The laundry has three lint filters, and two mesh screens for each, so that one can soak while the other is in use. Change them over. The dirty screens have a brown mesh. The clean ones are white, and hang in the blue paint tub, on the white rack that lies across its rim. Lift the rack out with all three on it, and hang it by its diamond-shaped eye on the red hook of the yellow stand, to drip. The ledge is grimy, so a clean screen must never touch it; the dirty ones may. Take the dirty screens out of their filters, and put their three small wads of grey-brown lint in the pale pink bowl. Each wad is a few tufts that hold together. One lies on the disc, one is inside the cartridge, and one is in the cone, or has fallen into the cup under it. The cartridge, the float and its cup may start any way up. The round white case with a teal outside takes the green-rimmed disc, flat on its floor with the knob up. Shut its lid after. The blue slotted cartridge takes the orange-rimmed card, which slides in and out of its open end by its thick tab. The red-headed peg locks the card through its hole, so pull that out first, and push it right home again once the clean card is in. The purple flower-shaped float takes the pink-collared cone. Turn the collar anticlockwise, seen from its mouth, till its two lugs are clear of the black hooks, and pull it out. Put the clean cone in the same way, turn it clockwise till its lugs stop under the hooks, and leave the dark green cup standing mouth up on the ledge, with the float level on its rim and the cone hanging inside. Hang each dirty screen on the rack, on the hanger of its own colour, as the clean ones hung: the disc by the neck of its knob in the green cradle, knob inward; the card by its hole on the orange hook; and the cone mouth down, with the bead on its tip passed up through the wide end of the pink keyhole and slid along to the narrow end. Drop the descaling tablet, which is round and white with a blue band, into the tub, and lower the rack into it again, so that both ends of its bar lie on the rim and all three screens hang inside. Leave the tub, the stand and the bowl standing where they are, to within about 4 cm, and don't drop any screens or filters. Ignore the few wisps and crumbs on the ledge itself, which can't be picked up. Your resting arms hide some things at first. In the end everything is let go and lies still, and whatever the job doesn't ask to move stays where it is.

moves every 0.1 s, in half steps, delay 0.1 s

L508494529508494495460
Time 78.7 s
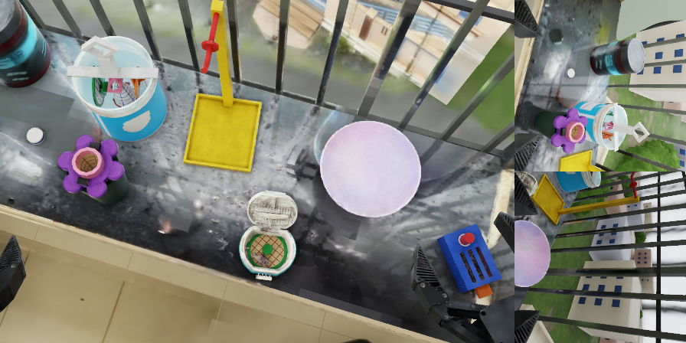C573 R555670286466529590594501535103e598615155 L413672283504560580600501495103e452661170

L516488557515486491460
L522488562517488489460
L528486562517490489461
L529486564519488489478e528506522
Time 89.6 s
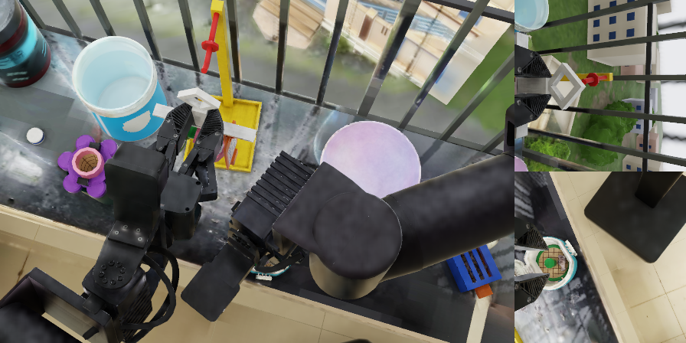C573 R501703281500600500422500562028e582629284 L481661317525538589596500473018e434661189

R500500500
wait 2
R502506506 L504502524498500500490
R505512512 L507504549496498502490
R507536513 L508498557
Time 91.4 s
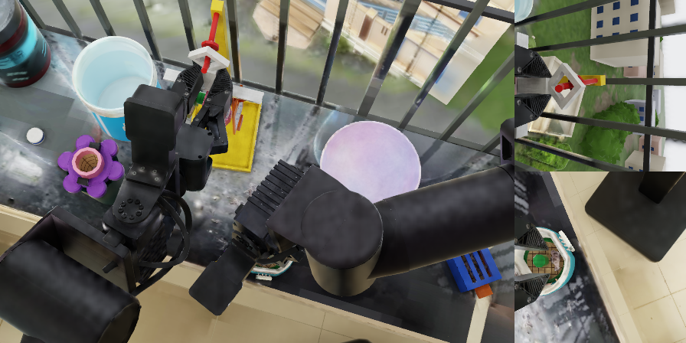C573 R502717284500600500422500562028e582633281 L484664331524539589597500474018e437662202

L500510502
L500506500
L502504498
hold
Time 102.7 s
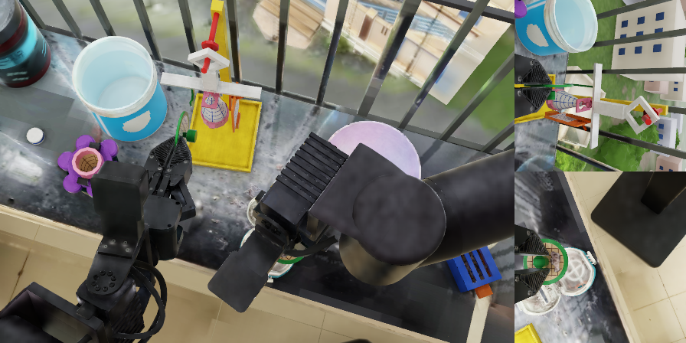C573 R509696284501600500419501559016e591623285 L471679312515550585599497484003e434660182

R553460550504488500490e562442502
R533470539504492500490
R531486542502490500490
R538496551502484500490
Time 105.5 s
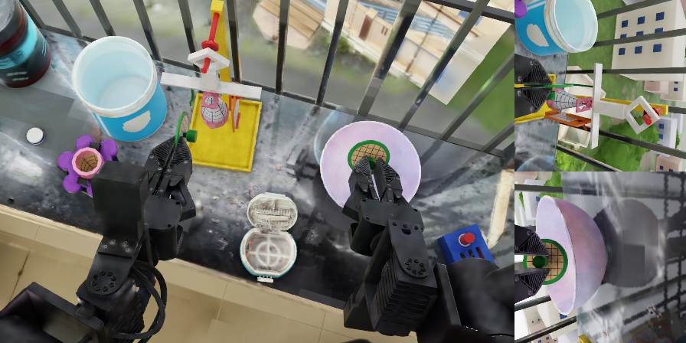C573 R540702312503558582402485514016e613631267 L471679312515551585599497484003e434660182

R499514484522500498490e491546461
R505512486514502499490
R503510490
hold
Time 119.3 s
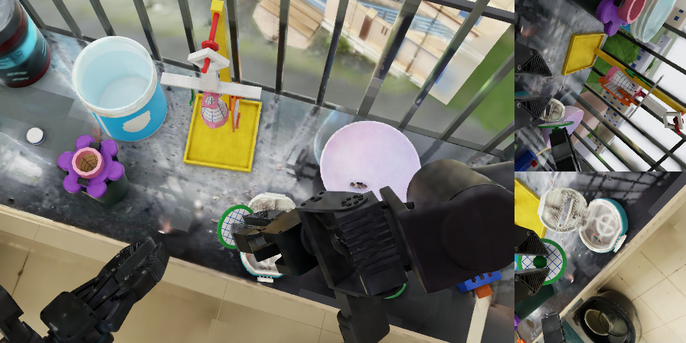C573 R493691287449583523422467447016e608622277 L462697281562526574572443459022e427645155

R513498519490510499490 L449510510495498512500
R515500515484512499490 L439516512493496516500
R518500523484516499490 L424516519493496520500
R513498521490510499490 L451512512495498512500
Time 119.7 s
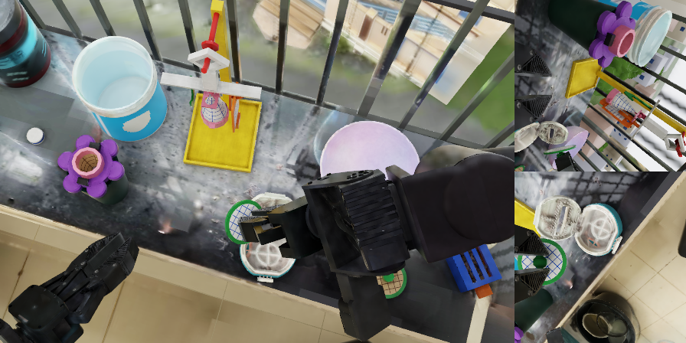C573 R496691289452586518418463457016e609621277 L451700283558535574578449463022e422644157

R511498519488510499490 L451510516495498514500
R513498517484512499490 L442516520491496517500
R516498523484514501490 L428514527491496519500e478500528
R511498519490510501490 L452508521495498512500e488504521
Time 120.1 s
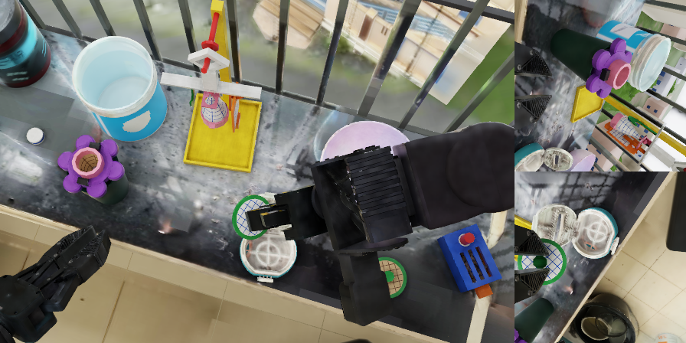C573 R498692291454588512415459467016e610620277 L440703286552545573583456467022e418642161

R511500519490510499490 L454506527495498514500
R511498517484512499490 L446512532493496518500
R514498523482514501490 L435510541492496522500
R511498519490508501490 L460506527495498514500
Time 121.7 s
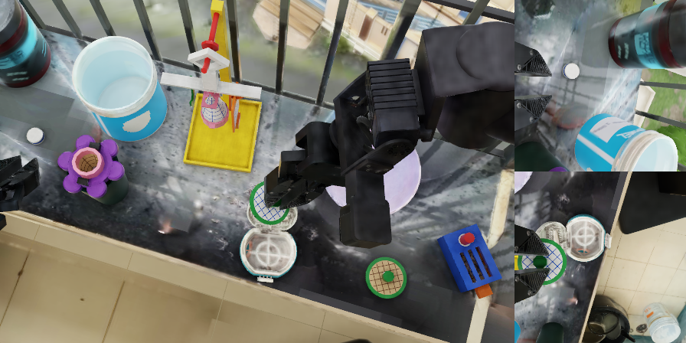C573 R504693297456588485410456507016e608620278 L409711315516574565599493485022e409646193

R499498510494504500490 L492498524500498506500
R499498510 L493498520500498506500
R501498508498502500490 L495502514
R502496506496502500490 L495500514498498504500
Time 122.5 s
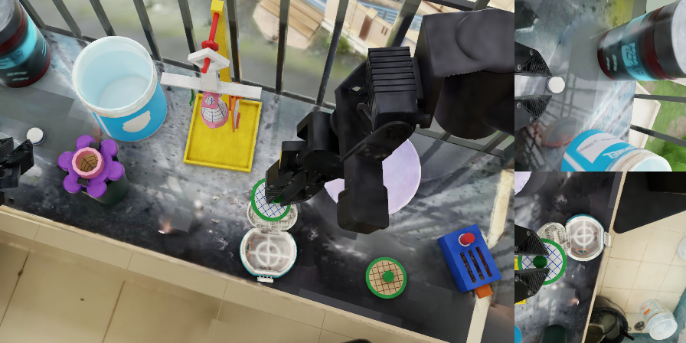C573 R504693298456588481410457512016e607620279 L406710322509576564599499488022e409646200

R500498504
hold
hold
hold
hold
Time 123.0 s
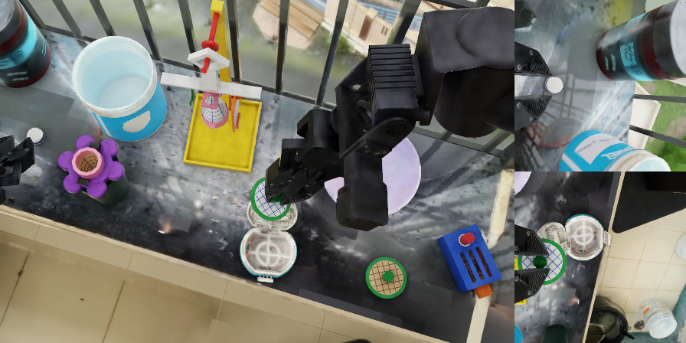C573 R504693298456587480410458513016e606620279 L406711323508576564599499488022e410646201

hold
hold
L500500500500500502522
L500500500500500502522
L502498500500500500517
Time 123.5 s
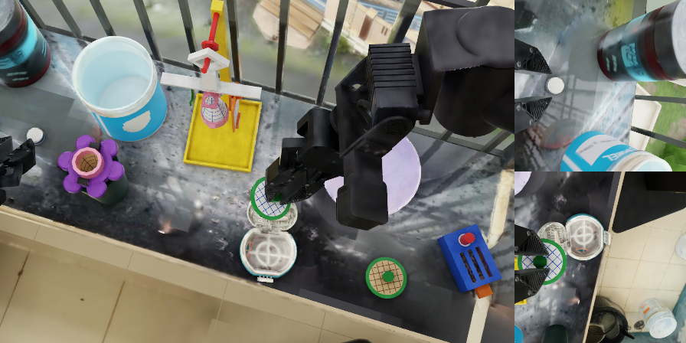C573 R504693299456587480410458513016e606620279 L405711322508576564599500488032e410646201

L500498500500500500506
hold
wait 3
L501514516
L502526526
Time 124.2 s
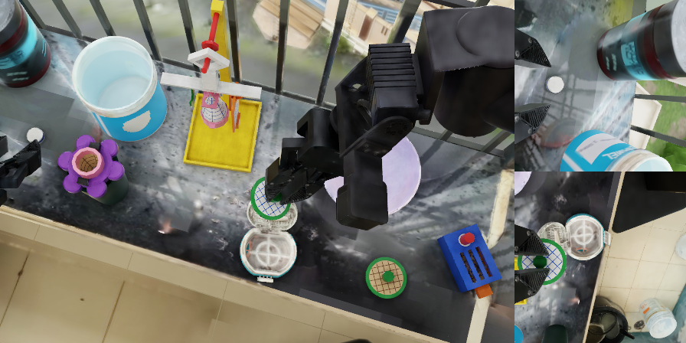C573 R504693299456587480410458513016e606620279 L405711323508576564599500488043e410647202

L506532527
L504526522
L503518516
L505516512
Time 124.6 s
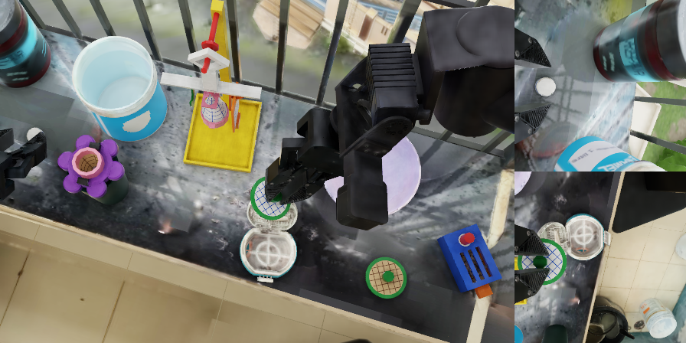C573 R504693299456587480410458513016e606620279 L406716328507576564599500488043e412647206

L503514510
L503514508
L503514508
L504514506
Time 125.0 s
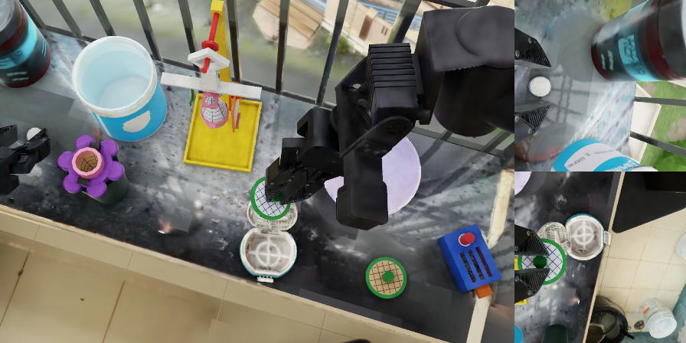C573 R504693299456587480410458513016e606620279 L406718330507576564599500488043e413648209

L504514506
L502512506
L502508504
L502506500
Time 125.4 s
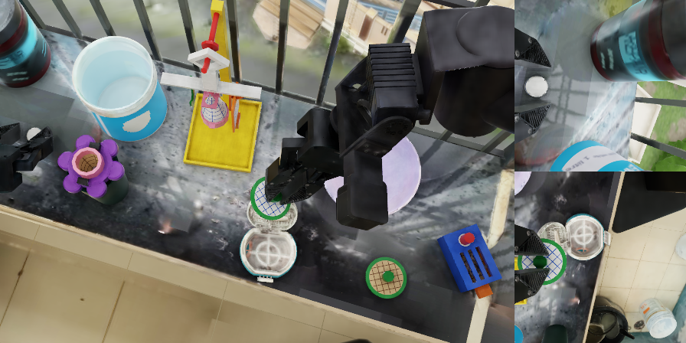C573 R504693299456587480410458513016e606620279 L406720331508576564599500488043e414648211

L502504500
L502504498
L502504498
L502504498
L502504498
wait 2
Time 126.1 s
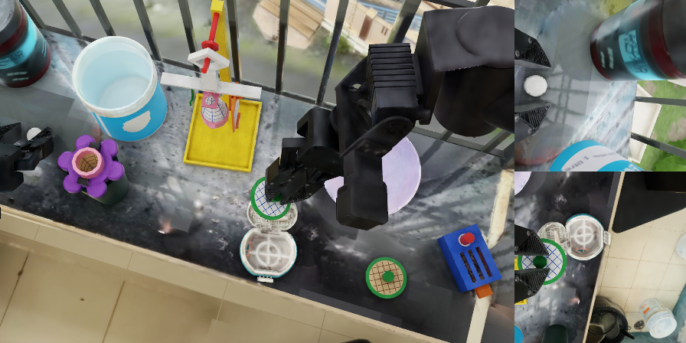C573 R504693299456587480410458513016e606620279 L407720331508576564599500488043e414648211

hold
L500502500498502500460
L500500500498502500460
L498498502500500500466
L498500500500500500477
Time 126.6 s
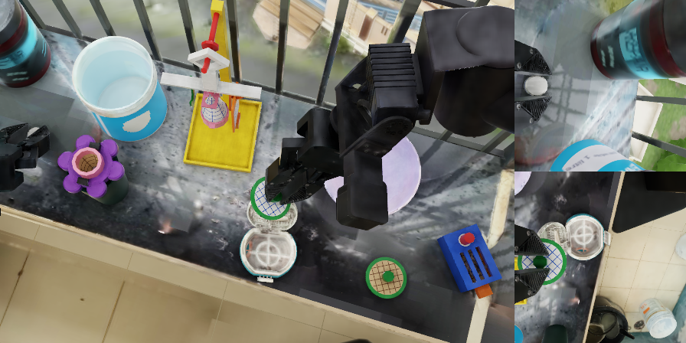C573 R504693299456587480410458513016e606620279 L407720331508577563599500487025e414648211

L498500498500500500477
L498500498500500500477
R498516474502498500490 L500476500
R494530449 L504450502
R496532442498496498490 L500448506502502502490
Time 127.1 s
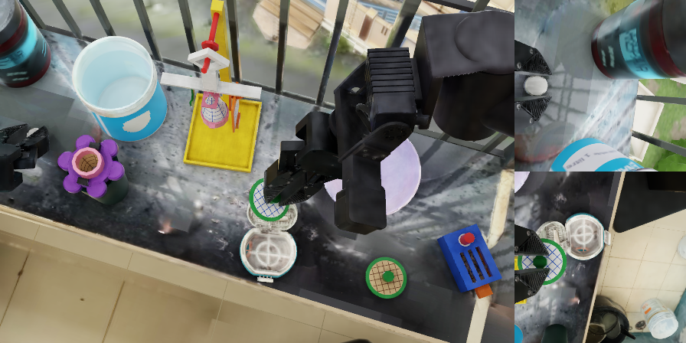C573 R503694297455588481410457512016e607620279 L407718331508577563599499487025e413647211

R498532450 L509444513502508504490
R497532456500498498490 L519436517500514506490
R496536448500496500490 L524420526501518508490
R497524464 L513446519502510506490
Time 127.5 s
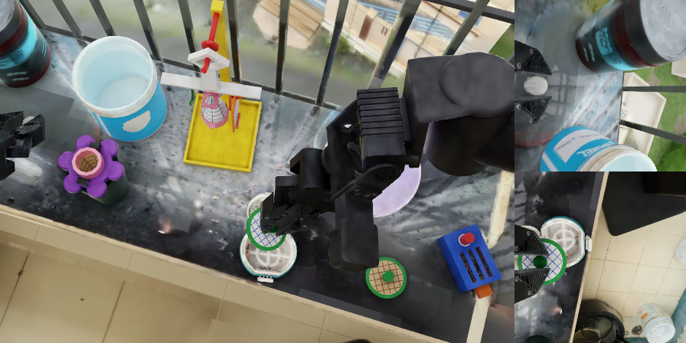C573 R502700288457588481410458511016e608623277 L410707332510578562598502481025e410644213

R499522480 L517448519502510504490
R499524490 L527444516500514504490
R501530488 L530424526502518506490
R503522492 L519446521502512506490
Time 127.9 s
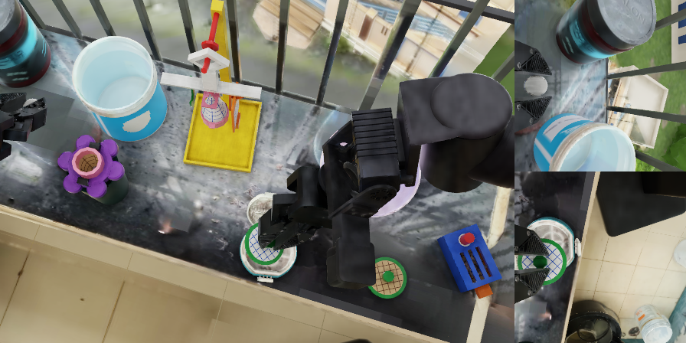C573 R502704284457588480410458510016e607625275 L414697335514579560596505472025e408640216

R502520494 L525450520502512502490
R502524496 L539450517500514498490
R502528494 L546436523500516498490
R502520494 L531454518502512500490
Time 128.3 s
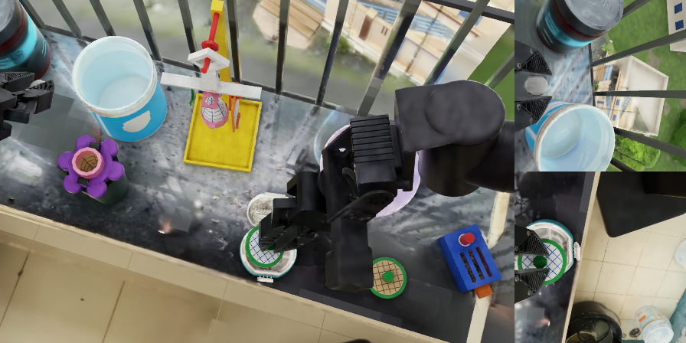C573 R502708284457588480410458510016e607626275 L420688338519579558593505464025e406636221

R504510494 L541466519502508500490e510498525
R506506494500500498490 L559476516500508496490e520504530
R510506495e505508492 L580470524503512492490
R508506495 L549478518502508496490
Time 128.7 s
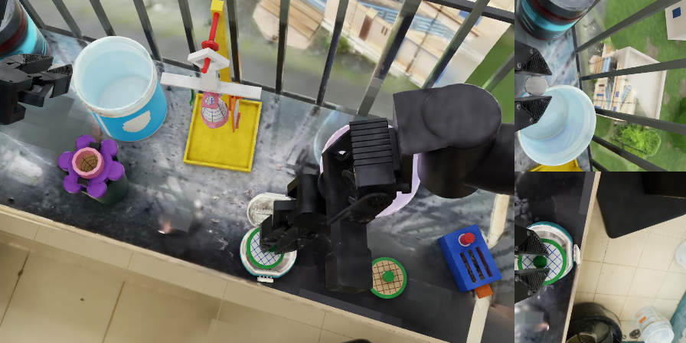C573 R503710284457588480410458510016e607627275 L429682341524579557591503458025e408635227

R508504497 L549492514502504498490
R510504497498500498490 L563504515500504496490
R512504497 L579508518500506494490
R506504498499500490490 L549532512
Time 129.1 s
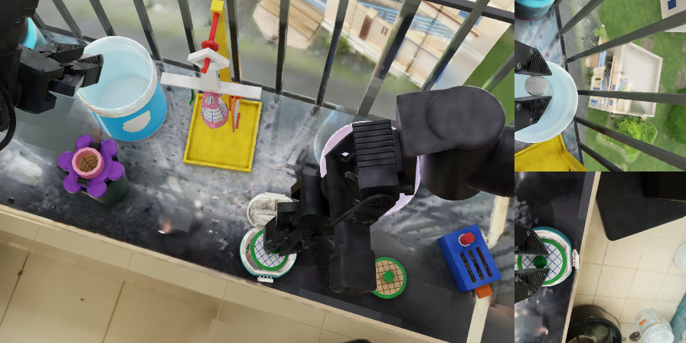C573 R504710283458589480409459510016e607628274 L441681344528577557589501455025e412637230

R504506498499500484490 L522546506
R494504498499500486490 L508556497
R496504498499500488490 L508548497
R496506500497500482490 L506528498
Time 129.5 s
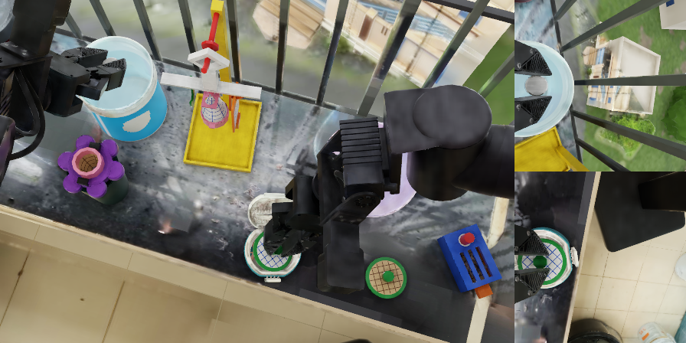C573 R505711283467592479406468510016e603628276 L445688346529577557589501454025e415639231

R496508500498500476490 L502512498
R492508499498500474490
R492508499496500474490
R492510501496500474490
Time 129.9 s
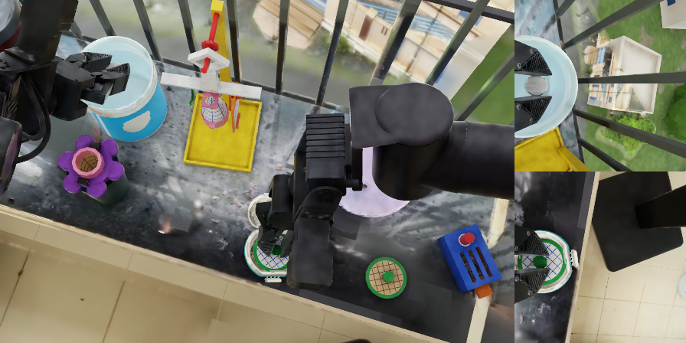C573 R505712283483596477402485511016e595629279 L446691346529577557589500454025e416640231

R494510502498498472490
R494512500499498482490
R494512500
R502514500
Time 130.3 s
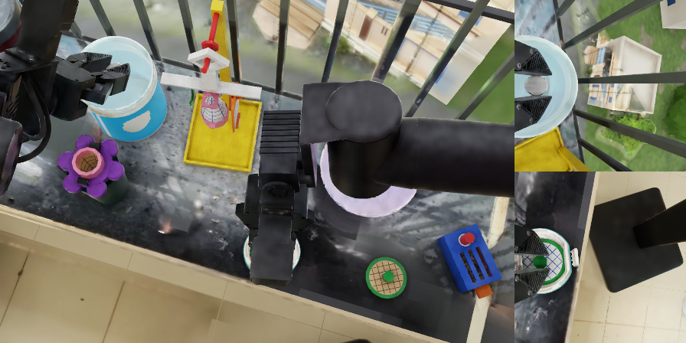C573 R503714283498597476401500510016e585630282 L446691346529577557589500454025e416640231

R502514500
R500516498
R500516496
R500512496
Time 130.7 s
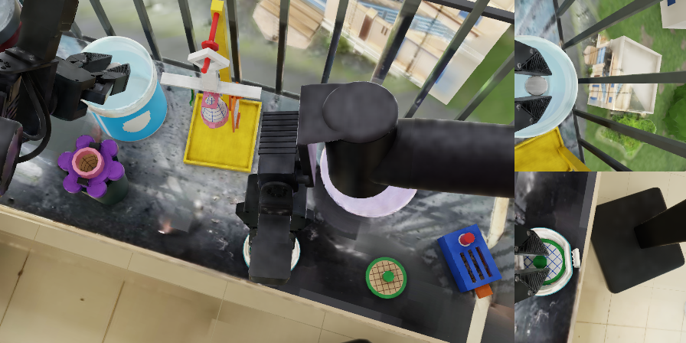C573 R503716284498597476401501511016e584631282 L446691346529577557589500454025e416640231

R502506496
R502504498
R502504496
R502504496
R502504498
hold
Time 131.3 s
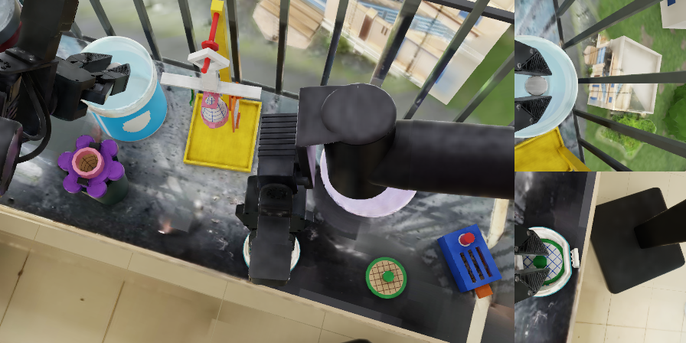C573 R503717283498597476401501510016e584631282 L446691346529577557589500454025e416640231

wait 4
R500500500500500500515 L500500500500500498516
R500500500500500500515 L500500500500500498516
R500500500500500500512 L500500498500500500514
R500500500500500500505 L500498500500500500506
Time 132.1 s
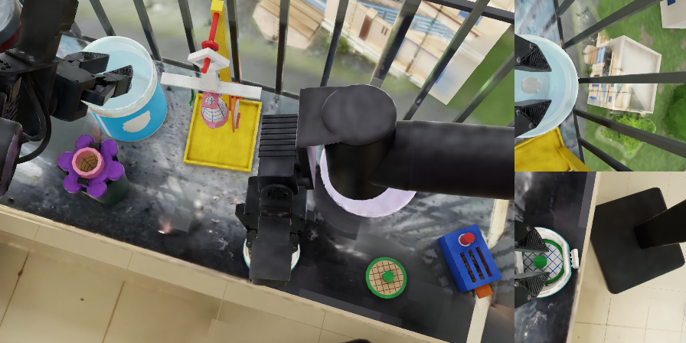C573 R503717283498597476401501510026e584631281 L446691346529577557589500454036e416640231

hold
hold
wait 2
R500478500 L500456500
R500456500 L500414500
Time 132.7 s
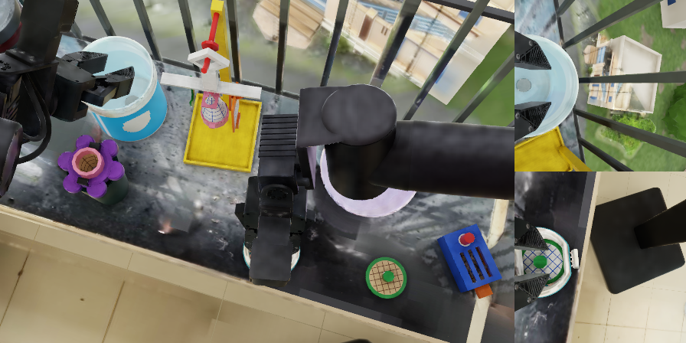C573 R504717283498597475401501510028e585631282 L446691345529578556589499454039e416640231

R502440504502500502500 L497422510
R505438508506498502500 L497464510
R527458516516492505500
R544476523524488508500
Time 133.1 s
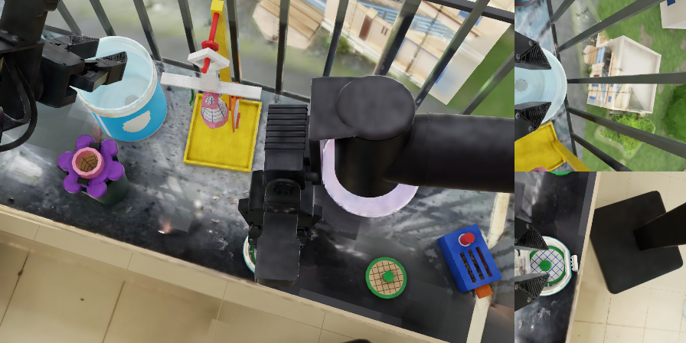C573 R505707283498598478400500509028e589628282 L446680345529577557589500454039e414637233

R546488523528490506500
R533492520530494502500
R503488518528502498500
R481486517526508496500
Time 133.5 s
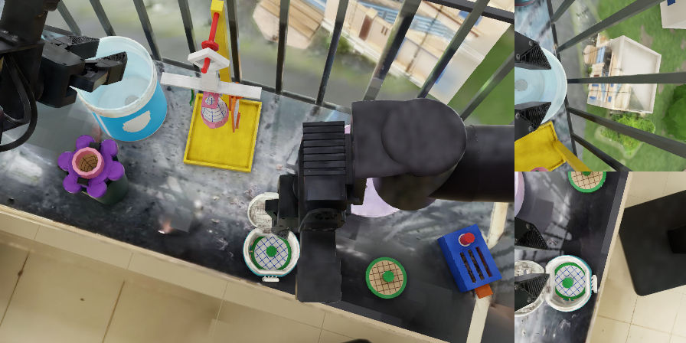C573 R513705289496600499400496503028e598625281 L446680345529577557589500454039e414637233

R469486512520506495500
R473492508510504497500 Le490492497
R479494511506504498500 Le488492497
R485494515506504498500 L492500501
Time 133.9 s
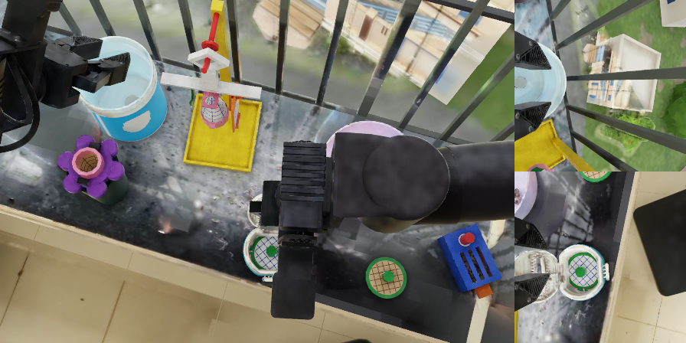C573 R508703292499599511400498507028e594626282 L446680345530577556589500454039e414637233

R487494511506502498500
R489494511506502498500e483486513
R489494511504504498500e481484515
R489492511504502498500
